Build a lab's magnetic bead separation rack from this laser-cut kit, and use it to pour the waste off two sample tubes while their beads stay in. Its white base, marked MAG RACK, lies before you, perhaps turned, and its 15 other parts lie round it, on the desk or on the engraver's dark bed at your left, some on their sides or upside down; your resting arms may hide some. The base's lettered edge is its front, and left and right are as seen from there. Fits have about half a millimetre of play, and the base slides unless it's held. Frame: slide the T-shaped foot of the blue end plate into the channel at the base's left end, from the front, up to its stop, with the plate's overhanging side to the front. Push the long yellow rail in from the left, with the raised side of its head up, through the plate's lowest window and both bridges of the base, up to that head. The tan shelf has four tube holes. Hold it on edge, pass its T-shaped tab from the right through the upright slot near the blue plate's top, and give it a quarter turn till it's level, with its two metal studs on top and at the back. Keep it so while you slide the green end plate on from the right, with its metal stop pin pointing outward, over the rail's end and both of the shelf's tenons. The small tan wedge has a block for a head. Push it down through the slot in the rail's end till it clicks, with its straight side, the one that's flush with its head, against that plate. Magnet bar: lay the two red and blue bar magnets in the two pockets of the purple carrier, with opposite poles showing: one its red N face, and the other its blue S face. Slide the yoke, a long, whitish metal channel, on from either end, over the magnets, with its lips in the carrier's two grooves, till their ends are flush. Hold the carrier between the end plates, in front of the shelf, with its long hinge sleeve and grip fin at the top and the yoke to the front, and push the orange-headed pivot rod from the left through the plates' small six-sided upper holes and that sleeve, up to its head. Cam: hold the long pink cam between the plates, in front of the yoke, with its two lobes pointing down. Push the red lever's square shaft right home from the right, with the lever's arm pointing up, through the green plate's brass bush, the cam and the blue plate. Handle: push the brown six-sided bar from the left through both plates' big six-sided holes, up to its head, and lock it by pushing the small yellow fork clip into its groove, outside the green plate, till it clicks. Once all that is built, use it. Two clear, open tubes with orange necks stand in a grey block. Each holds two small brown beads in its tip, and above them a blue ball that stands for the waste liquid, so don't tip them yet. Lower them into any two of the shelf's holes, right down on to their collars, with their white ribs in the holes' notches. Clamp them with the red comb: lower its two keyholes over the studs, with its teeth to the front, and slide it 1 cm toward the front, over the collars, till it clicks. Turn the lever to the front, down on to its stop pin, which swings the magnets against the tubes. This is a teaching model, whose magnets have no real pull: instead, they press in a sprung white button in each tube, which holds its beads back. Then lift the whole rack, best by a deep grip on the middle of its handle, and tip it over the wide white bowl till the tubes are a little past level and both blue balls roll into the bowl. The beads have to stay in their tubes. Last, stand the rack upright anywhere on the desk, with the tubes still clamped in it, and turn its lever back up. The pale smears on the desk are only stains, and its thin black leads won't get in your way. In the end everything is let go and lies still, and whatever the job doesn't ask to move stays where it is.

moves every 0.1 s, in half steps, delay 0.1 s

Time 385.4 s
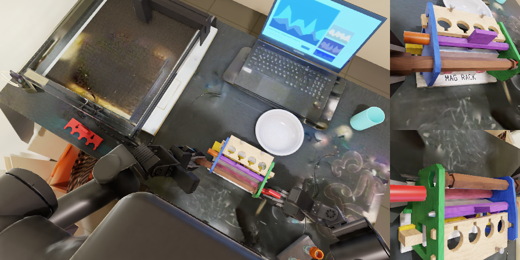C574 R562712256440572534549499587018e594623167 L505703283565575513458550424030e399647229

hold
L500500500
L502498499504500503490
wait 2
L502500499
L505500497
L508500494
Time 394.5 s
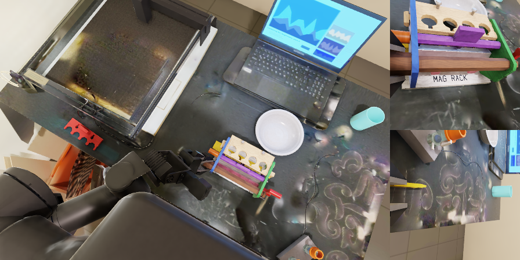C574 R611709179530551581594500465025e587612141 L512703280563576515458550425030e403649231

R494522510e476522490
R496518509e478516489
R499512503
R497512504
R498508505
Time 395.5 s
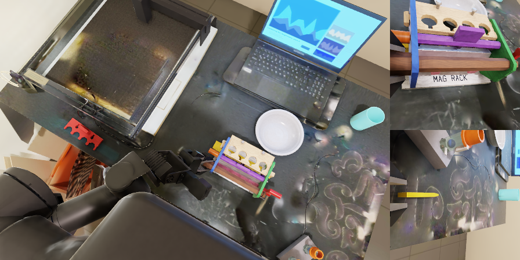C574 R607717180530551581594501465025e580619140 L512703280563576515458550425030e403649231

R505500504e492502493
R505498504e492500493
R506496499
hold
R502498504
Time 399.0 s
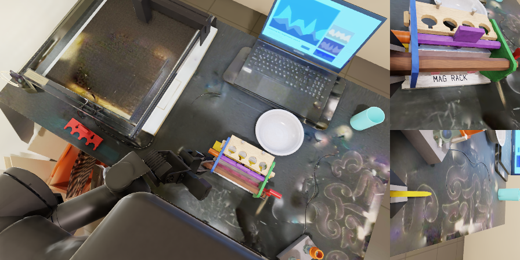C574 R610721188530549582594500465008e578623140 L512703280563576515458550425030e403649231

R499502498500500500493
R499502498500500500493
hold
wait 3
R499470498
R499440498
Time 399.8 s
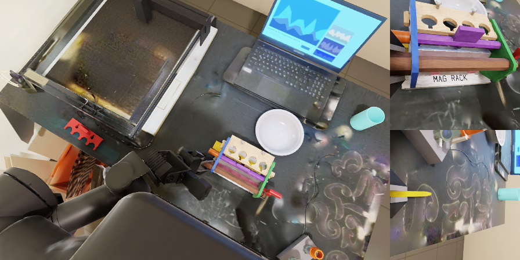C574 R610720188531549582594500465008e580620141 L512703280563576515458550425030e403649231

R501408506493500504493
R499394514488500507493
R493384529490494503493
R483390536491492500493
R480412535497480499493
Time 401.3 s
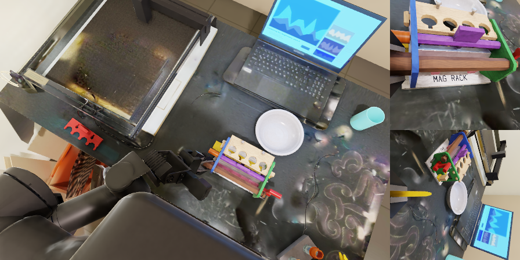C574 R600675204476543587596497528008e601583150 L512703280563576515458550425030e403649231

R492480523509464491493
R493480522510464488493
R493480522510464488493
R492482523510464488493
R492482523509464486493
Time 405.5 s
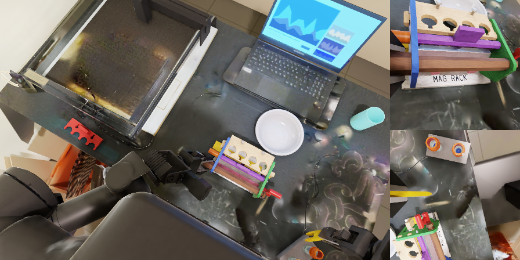C574 R581661229476596514430473566008e602567155 L512703280563576515458550425030e403649231

R476498524509486466493
R472498524509486466493
R467502527510488468493
R464506526511490469493
R457510530514490470493
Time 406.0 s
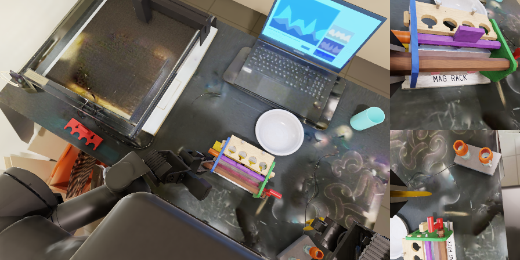C574 R577661236511597522417497555008e603577156 L512703280563576515458550425030e403649231

R453514534512492471493
R442524540511494487493
R433534545512492501493
R444536543510494502493
R460526528505496502493
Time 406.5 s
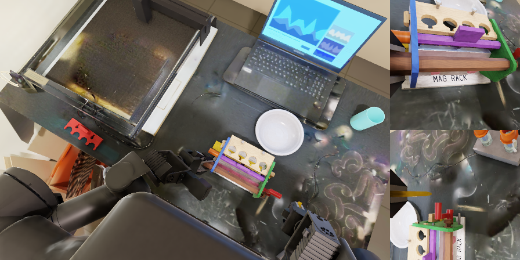C574 R566666246527591533414507550008e600609161 L512703280563576515458550425030e403649231

R468528521508498502493
R473536521510500502493
R468540512507500505493e484526504
R472532511506498503493e489518501
R479526507505498502493
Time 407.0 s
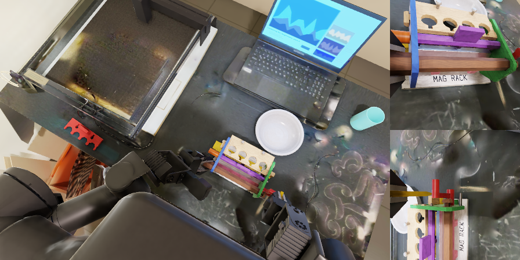C574 R559674252525588541413502549008e594621163 L512703280563576515458550425030e403649231

R483520507
R489516501
R494514501
R496514500
R495514498
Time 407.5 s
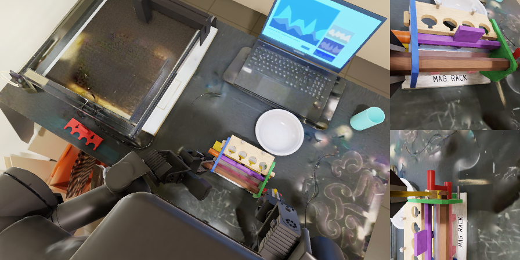C574 R556678254525587543413501549008e592624164 L512703280563576515458550425030e403649231

R495514498
R496514497
R496514497
R496512497
R496508497
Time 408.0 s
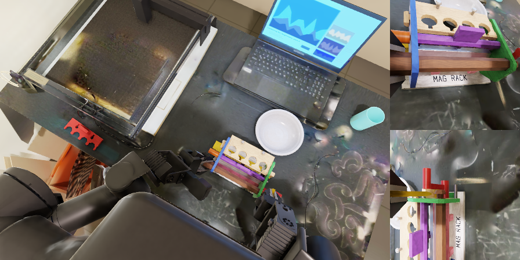C574 R556680254524587543413501549008e591625164 L512703280563576515458550425030e403649231

R496504497
R497504499
R499504498
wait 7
R496502502
R495502503503500501493
R495508503
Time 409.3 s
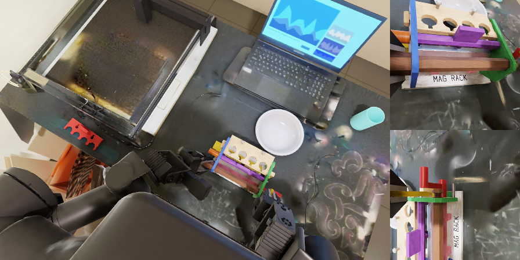C574 R555681254524587543413500549008e591625164 L512703280563576515458550425030e403649231

R497516499
R497516499
R498516501
R498518501
R500516500
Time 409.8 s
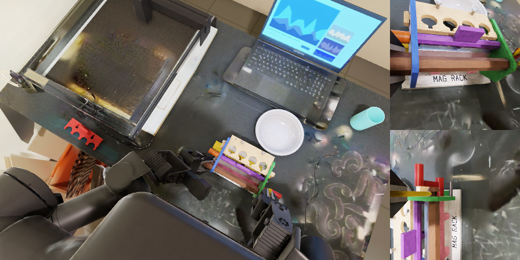C574 R555685255524587544412500548008e590626163 L512703280563576515458550425030e403649231

R497516499
R498518501
R497516499
R497516499
R498516501
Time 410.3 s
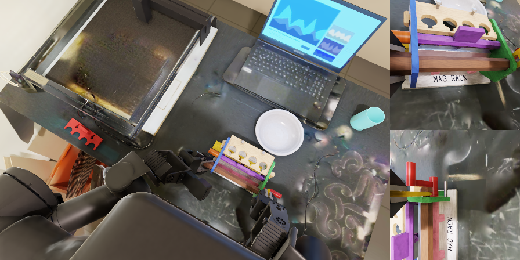C574 R555689255524587544412500548008e589627163 L512703280563576515458550425030e403649231

R498516501
R498508501
R500508500
R500508500
R498510501
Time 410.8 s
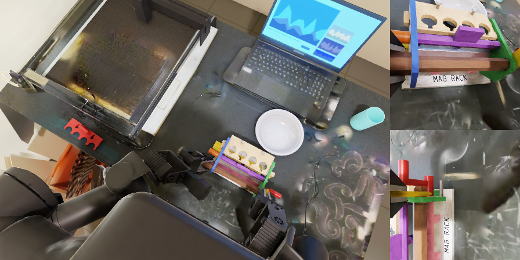C574 R555692254524587544412500548008e588628163 L512703280563576515458550425031e403649231

R498510501
R498510501
R500506500
R500500500
hold
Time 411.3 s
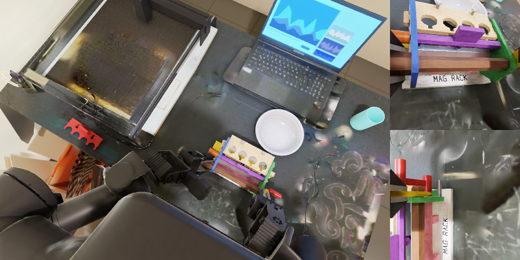C574 R555693255524586544412500548008e588629163 L512703280563576515458550425031e403649231

hold
hold
R500500500500500500517
R500500500500500500517
R500500500500500500514
hold
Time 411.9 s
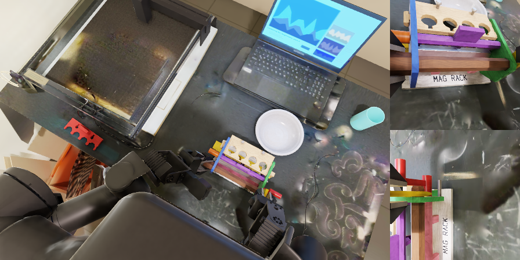C574 R555693255524587544413500548021e588629163 L512703280563576515458550425031e403649231

hold
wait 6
R492472486
R485444472
R485428456502512504519
R493426445504524507519
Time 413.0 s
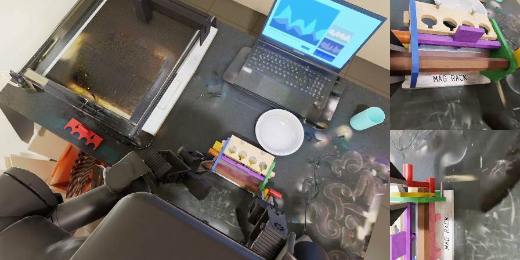C574 R553686251525587543414500551027e589625160 L512703280563576515458550425031e403649231

R500446436503530510512
R506464435500532509500
R511482435499534507500
R515492438498534505500
R517502434496534505500
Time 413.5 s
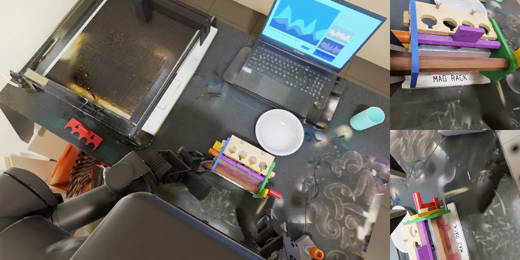C574 R556675236531587538433493573042e592614150 L512703280563576515458550425031e403649231

R520506435497534504500
R523514433497534504500
R525520432495534503500
R528526433493532499500
R531530434493532499500
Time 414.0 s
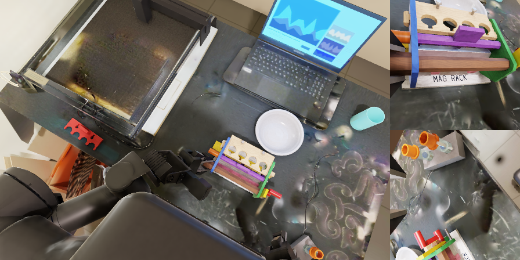C574 R563677221540588526459492591042e592607144 L512703280563576515458550425030e403649231

R517522455495520498500
R519526458494518497500
R526532455496524497500
R525532457496522497500
R517530468496516497500
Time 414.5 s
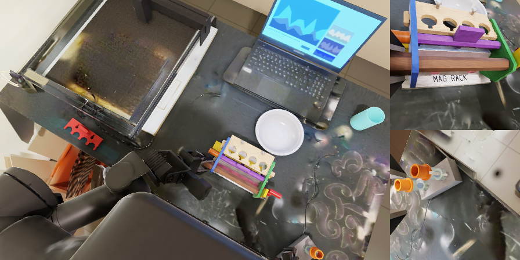C574 R569683210546588514478496598042e590606141 L512703280563576515458550425030e403649231

R516528478496512497500
R513524482497510499500
R512520484499508498500
R510516488
R507512492497504499500
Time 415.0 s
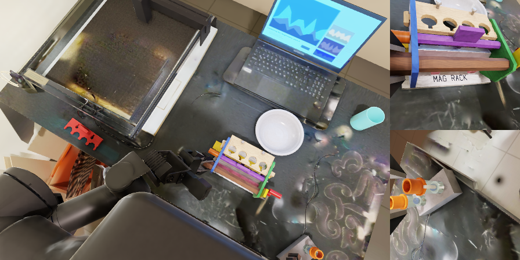C574 R574690204549587507489498599042e588608139 L512703280563576515458550425030e403649231

R504510491
R506508494500504500500
R506508494
R504508495500504500500
R503508494
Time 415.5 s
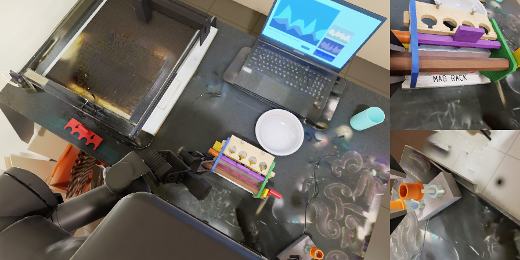C574 R575692203550587505492499600042e587608139 L512703280563576515458550425030e403649231

R503506496499504498500
R501502497
hold
hold
hold
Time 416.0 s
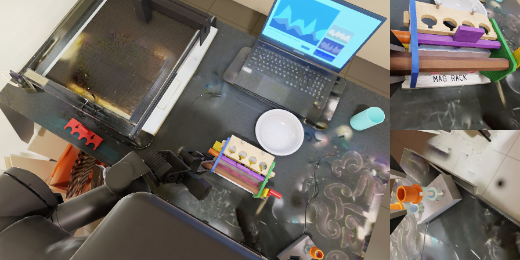C574 R576693202550586504494499600042e587609139 L512703280563576515458550425030e403649231

R505506502498504501500
R508514502498506501500
R508510502
R508510502
R508514502
R510516502
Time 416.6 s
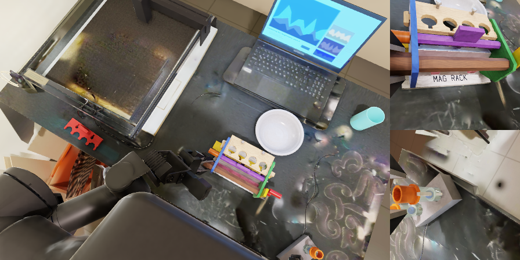C574 R577696202550587502496500600042e586610139 L512703280563576515458550425030e403649231

R510516502
R510512502
R508510502
R505510502
R505510502
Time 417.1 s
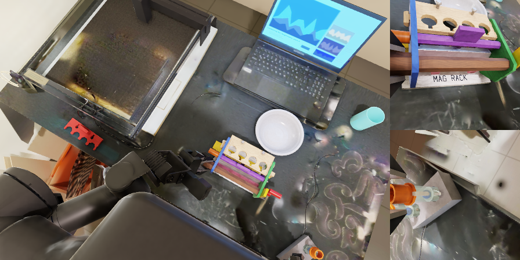C574 R579699202550587502496500600042e586611139 L512703280563576515458550425030e403649231

R503506501
R503504501
R505506502
R504506500500500500460
R501502502500500500460
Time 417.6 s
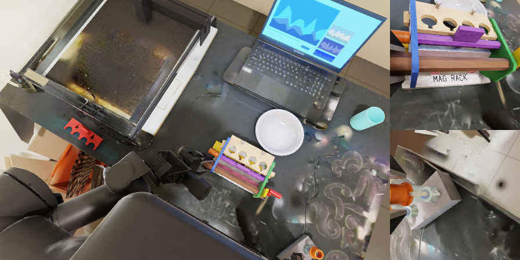C574 R580701202550586502496500600035e585612139 L512703280563576515458550425030e403649231

R500502500500500500472
R499504498500500500475
R497504499500500500475
R499504498500500500475
hold
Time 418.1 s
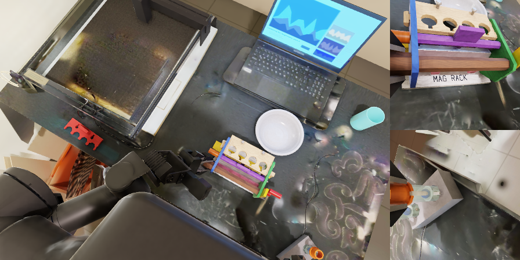C574 R581700202551586502497500600026e585612139 L512703280563576515458550425030e403649231

R500500500
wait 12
R500492500
R500484500
R500474500
R498468501
R498458501
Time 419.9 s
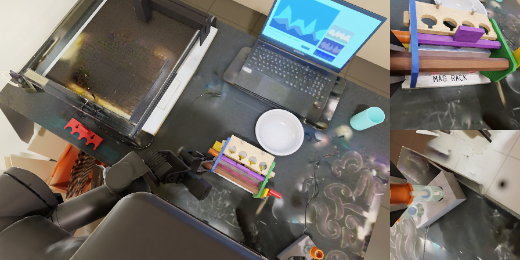C574 R581698202551586502497500600026e587610139 L512703280563576515458550425030e403649231

R498452501
R498446501
R498444501
R495446512512488498490
R490448524523478497490
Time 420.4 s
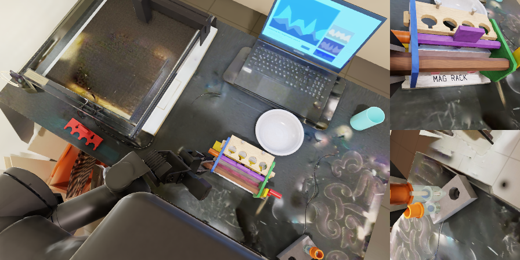C574 R581686202551586502497500600026e593601142 L512703280563576515458550425030e403649231

R482454526520474496490
R480454531519472497490
R478454543516470496490
R475454552512468493490
R476460558503474494490
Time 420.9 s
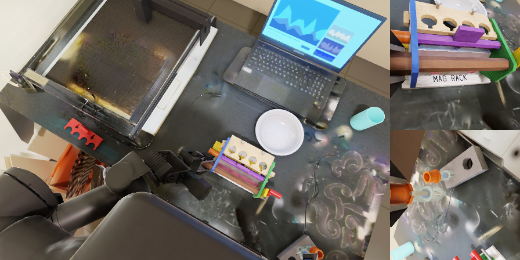C574 R577672213550580533470480593026e600590149 L512703280563576515458550425030e403649231

R478464561496480493490
R478460569498484492490
R487472548500492496490
R499484523e495510496 Le500500500
R490484532500492496490
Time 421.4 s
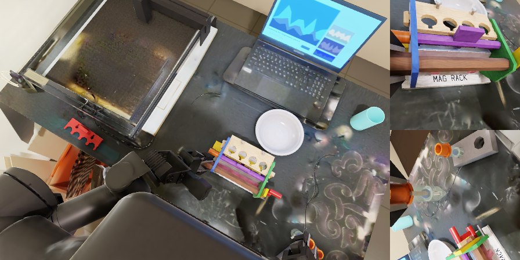C574 R572665225549579538456485588026e599593148 L512703280563576515458550425030e403649231

R479478554496482493490
R478468573500480496490
R489474551503490496490
R490476553504488495490e477564508
R479482563500482496490
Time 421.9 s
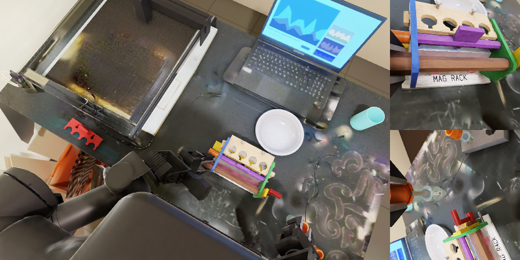C574 R568661235547578540445490583026e594605147 L512703280563576515458550425030e403649231

R480478574502480495490
R490482553504488495490
R489486551504488495490
R478494561500480496490
R476490574502478495490
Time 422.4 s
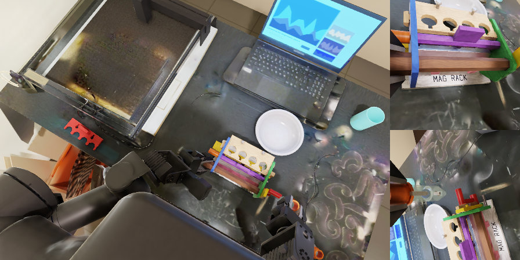C574 R562659249542578547431494572026e589622156 L512703280563576515458550425030e403649231

R490490549503488496490
R487494548503486496490
R479504559502480495490
R475504572503478494490
R484500547503486496490
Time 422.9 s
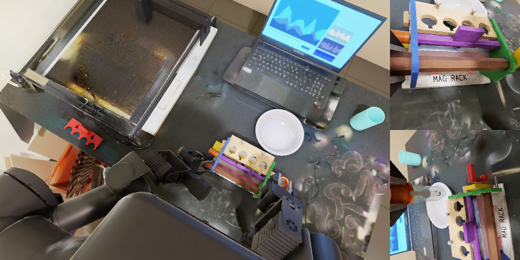C574 R557659264537576554419497559026e588631170 L512703280563576515458550425030e403649231

R485506544498490501490e504506550
R479520554492486502490e500508568
R477522567491484500490
R487510543496492500490
R489522535488498507490
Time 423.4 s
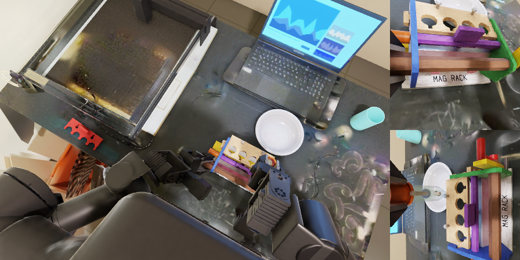C574 R552663275530579554413500549026e587635183 L512703280563576515458550425030e403649231

R487540536481500510490
R489536540482502509490
R493518522488502504490e505490538
R498518510e512486514
R502526504
